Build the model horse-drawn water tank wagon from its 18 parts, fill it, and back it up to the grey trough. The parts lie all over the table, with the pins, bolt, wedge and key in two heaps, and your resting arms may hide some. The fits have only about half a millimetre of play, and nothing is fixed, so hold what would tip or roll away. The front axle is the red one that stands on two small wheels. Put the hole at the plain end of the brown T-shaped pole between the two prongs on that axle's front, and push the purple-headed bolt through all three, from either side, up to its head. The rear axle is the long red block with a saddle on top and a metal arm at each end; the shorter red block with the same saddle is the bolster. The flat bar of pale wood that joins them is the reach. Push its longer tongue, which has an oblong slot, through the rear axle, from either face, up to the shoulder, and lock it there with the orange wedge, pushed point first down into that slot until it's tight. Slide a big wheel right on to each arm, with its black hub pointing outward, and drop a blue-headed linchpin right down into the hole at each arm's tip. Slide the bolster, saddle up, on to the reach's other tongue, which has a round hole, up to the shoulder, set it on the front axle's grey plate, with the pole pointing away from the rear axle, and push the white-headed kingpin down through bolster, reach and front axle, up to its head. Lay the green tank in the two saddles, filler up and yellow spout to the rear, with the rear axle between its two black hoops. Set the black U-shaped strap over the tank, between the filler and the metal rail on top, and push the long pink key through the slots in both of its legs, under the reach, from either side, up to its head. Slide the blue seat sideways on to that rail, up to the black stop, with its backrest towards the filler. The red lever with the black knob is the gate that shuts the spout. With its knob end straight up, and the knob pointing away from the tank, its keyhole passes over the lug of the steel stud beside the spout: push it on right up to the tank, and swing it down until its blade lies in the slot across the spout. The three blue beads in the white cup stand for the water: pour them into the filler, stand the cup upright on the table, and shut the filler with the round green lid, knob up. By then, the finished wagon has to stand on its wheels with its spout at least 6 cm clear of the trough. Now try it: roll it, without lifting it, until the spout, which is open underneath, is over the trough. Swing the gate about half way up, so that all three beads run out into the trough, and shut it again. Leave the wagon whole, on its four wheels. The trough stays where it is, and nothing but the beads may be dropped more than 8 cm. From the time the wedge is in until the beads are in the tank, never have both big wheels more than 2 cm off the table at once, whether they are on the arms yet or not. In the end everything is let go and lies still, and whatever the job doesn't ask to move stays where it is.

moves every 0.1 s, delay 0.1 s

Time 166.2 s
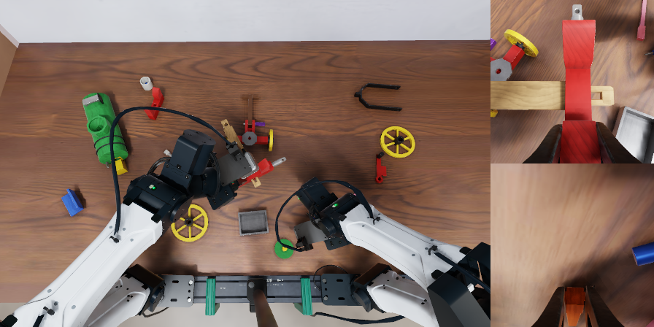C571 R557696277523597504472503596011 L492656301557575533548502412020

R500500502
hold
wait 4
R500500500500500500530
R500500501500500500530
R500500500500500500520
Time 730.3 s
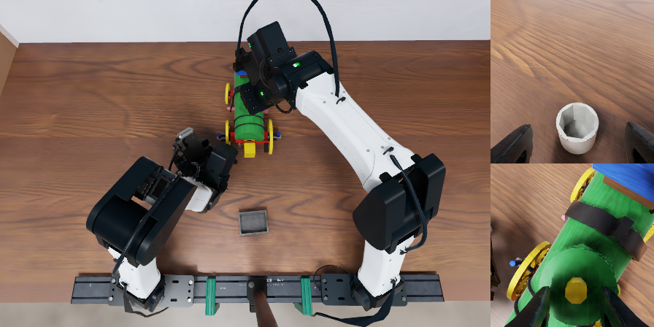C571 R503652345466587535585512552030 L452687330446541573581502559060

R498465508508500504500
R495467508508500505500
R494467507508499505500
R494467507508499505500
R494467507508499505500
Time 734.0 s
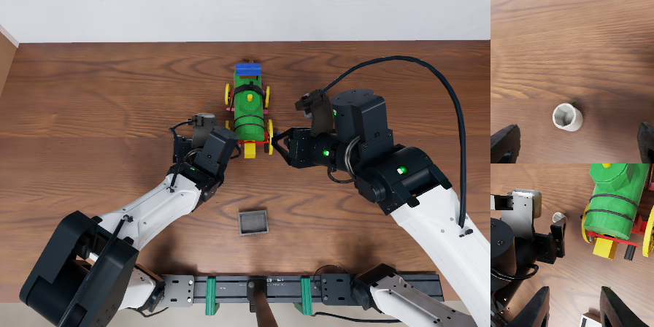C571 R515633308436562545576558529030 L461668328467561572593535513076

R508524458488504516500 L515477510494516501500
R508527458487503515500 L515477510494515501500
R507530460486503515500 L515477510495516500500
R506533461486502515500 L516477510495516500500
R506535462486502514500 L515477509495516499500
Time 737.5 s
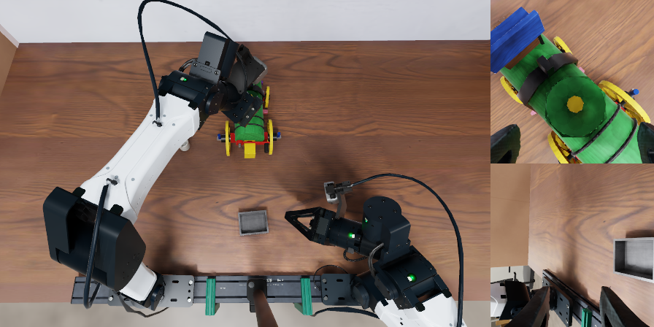C571 R521656276417540538545589504030 L494645345536580548575506434076

L501500506
L500500506
L500501504
L500501502
hold
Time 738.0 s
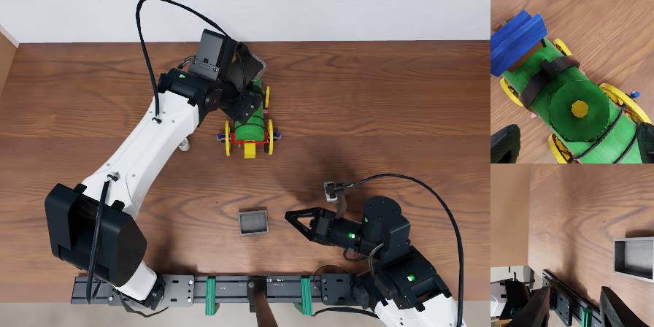C571 R521656276417540538545589504030 L494645347537580547575504434076

hold
hold
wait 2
L503509502
L506516503500501500500
L507519502
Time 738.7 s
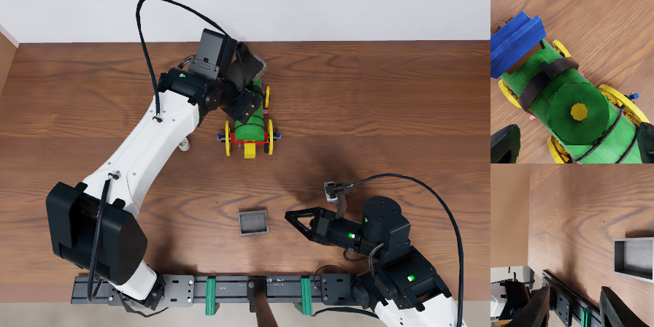C571 R521656276417540538545589504030 L495646348538579548575504434076

L506523499
L505525496497501501500
L504526495497501501500
L504522493497501501500
L504520493497501501500
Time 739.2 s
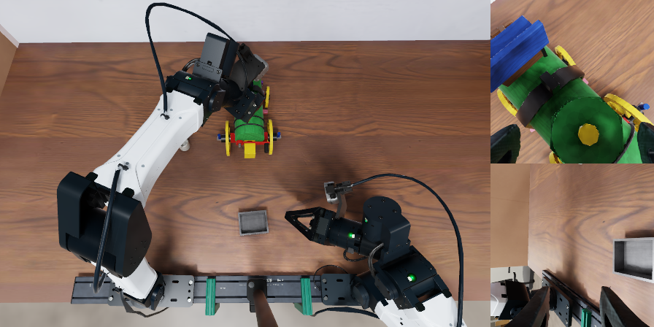C571 R521656276417540538545589504030 L496650350539578549575504434076

L504519494
L504519494497501501500
L504520494497501501500
L504519494497501501500
L504518494497501501500
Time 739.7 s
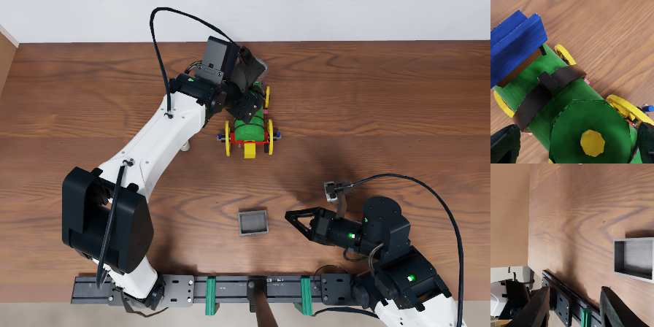C571 R521656276417540538545589504030 L496653351539578549575504434076

L504516493497501501500
L503514493
L503513492
L503512492
L503513492
L503513492
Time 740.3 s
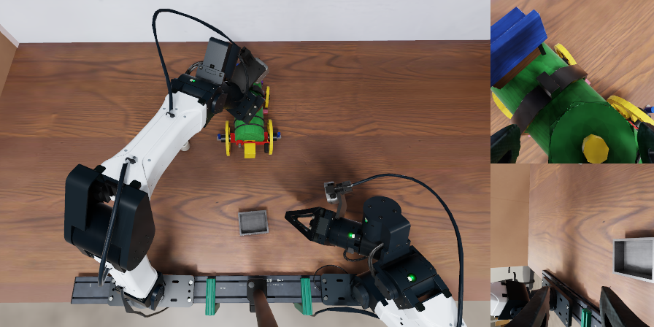C571 R521656276417540538545589504030 L496654351539579548575504434076

L503510493
L503505495
L502502498
hold
hold
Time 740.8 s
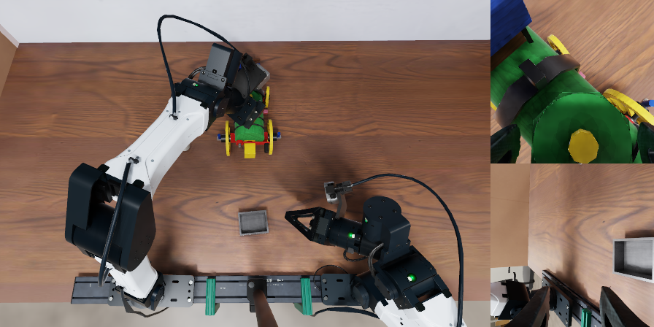C571 R521656276417540538545589504030 L497657350538580546574503433076

hold
L501500500500500500460
L501500500500500500460
L500500500500500500481
L500500500500500500486
L500500500500499500485
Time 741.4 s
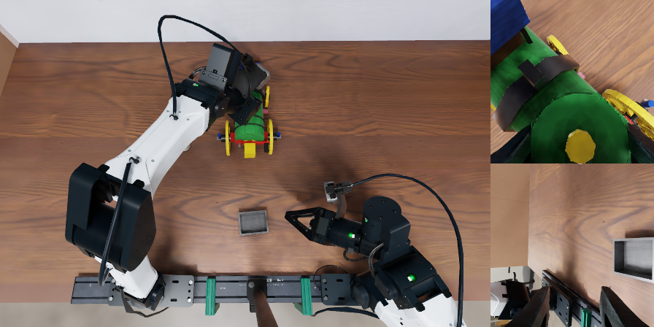C571 R521656276417540538545589504030 L497657350538580547574504433052

L500500500500500500485
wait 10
L500500497
L500501494
L500501492
L500501490
L500501488
L500501487
L500501487
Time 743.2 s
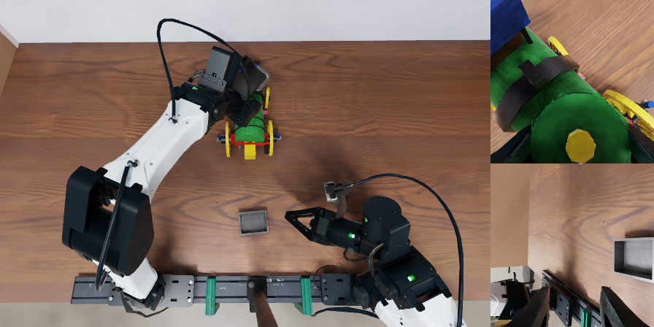C571 R521656276417540538545589504030 L497657348539579547574503433052

L500501487
L500501487499500501490
L500501487
L500501487
L500501487
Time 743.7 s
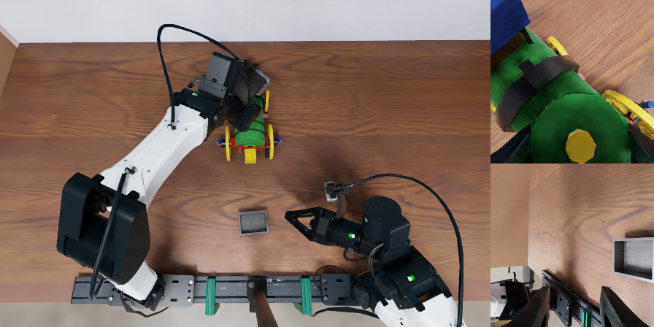C571 R521656276417540538545589504030 L497657345538579548575503434052

L500501487
L500501487
L500501486
L500501486
L500501486
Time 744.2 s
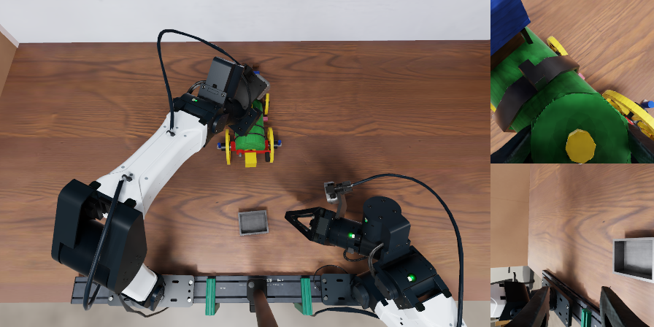C571 R521656276417540538545589504030 L497657343538579548575503434052

L500501486499500501490
L500501486
L500501486
L500501484
L500502482
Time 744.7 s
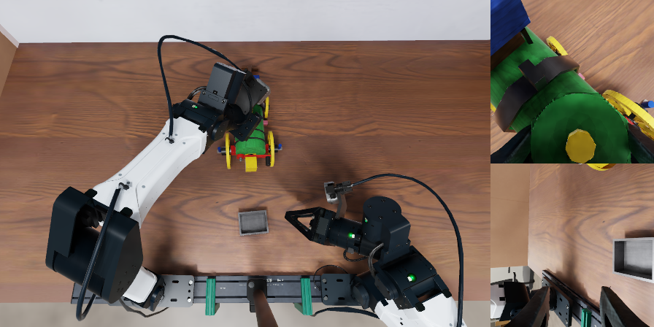C571 R521656276417540538545589504030 L497657339538579548576504435052

L500502478
L501501475
L501502470499500501490
L501502466
L501502463
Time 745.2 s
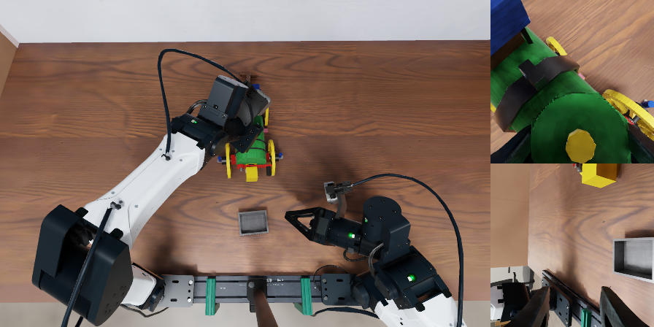C571 R521656276417540538545589504030 L497657332537579548576504435052

L501502462499499501490
L502502461
L501502463
L501502473
L500502477499499500490
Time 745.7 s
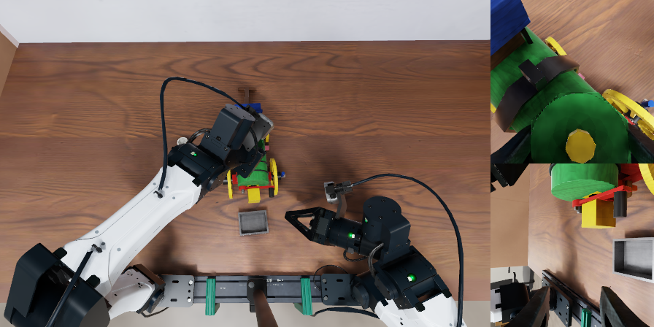C571 R521656276417540538545589504030 L498657317536579549577504437052

L500502478
L499502478
L499502481
L499502484
L499502485
